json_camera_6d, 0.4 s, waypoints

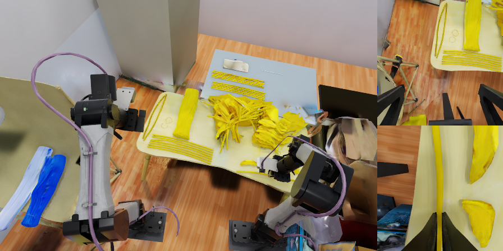R 358 214 927, -21 50 84, 18 -83 53, 5. L -200 -19 708, 5 3 100, 99 12 -6, 90. Camera 919, 2 -51 -86
{"right": {"position": [0.358, 0.214, 0.927], "rotation": [-0.962, -0.261, -0.085, 0.177, -0.827, 0.534], "gripper": 0.005}, "left": {"position": [-0.200, -0.019, 0.708], "rotation": [0.126, -0.992, 0.024, 0.991, 0.125, -0.056], "gripper": 0.090}}

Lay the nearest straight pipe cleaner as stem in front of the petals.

{"right": {"position": [0.361, 0.213, 0.928], "rotation": [-0.960, -0.257, -0.114, 0.164, -0.842, 0.514], "gripper": 0.000}, "left": {"position": [-0.200, -0.019, 0.708], "rotation": [0.127, -0.992, 0.024, 0.991, 0.125, -0.057], "gripper": 0.090}}
